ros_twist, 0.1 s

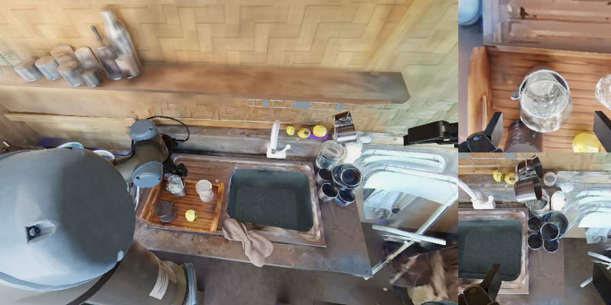R 370 -363 717, 47 -1 -88, 1 -100 2, 88. L 430 316 323, 0 0 -100, 5 -100 0, 87. Camera 74 2 1055, 57 10 -82, 12 -99 -4

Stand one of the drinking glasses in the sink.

right_twist: {linear: {x: 0.000, y: 0.000, z: 0.000}, angular: {x: 0.00, y: 0.00, z: 0.00}}
right_gripper: {position: 0.088}
left_twist: {linear: {x: 0.003, y: 0.000, z: -0.064}, angular: {x: 0.00, y: 0.00, z: 0.00}}
left_gripper: {position: 0.087}
